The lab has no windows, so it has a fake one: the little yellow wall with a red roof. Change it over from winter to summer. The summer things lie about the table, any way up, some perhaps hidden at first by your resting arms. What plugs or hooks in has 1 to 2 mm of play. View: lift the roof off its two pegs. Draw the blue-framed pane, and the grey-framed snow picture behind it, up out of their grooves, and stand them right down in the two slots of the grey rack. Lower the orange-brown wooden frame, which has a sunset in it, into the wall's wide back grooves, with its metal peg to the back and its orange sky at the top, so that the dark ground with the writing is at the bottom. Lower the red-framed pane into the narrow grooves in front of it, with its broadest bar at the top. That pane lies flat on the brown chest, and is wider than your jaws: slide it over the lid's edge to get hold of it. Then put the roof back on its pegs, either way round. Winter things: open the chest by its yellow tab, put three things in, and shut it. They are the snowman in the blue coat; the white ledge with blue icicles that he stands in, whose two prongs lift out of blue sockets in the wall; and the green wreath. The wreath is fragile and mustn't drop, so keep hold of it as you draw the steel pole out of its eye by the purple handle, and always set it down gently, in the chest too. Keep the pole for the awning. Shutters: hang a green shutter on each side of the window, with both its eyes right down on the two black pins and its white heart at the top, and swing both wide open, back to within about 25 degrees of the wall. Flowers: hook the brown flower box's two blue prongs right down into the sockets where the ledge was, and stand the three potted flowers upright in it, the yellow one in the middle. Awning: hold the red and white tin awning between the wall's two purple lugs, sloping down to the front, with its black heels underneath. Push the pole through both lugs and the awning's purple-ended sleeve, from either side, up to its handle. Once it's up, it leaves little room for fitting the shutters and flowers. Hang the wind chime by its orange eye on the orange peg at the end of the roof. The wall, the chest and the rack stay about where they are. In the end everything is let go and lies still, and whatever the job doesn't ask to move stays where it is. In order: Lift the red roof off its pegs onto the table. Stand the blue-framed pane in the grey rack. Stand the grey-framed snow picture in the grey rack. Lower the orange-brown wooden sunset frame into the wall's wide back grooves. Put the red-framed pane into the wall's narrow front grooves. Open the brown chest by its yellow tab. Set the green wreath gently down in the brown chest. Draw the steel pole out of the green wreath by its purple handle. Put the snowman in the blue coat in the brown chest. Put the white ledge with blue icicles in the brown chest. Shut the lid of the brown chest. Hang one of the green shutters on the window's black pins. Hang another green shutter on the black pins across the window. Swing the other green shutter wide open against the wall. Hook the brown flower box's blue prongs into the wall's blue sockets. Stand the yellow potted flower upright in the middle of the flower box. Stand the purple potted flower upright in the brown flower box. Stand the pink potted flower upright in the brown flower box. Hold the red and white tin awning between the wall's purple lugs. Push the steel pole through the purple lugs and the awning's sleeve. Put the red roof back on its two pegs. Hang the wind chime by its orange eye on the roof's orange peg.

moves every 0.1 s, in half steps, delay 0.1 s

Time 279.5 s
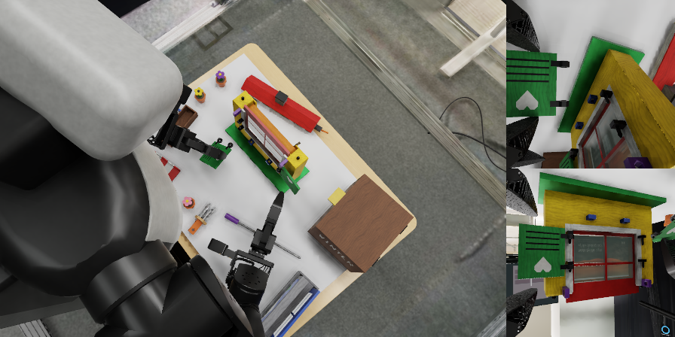C576 R522753300536501593502400500092e501676200 L480766328571569488559433455083e363673329

L527484511479502474490
L526482512481502475490
L518482512481504475490
L516476516480504472490
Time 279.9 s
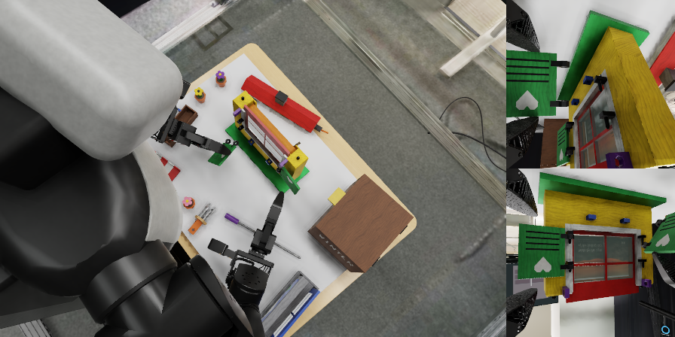C576 R522753300536501593502400500092e501676200 L485762328583551476542416467083e366675333

L510474521479502474490
L504472522479502474490
L503472524479504474490
L502472523479504474490
